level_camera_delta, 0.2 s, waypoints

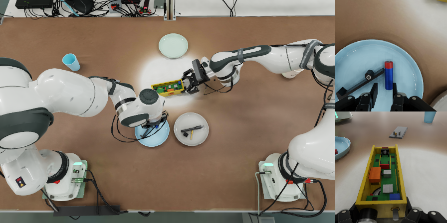R 65 1036 546, -83 54 -16, -20 0 98, 71. L -76 1015 305, 0 100 -1, 91 0 40, 29. Camera 1055, -1 94 35, 100 1 0

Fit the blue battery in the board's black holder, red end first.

R500510500500500500459 L505513505501498501501
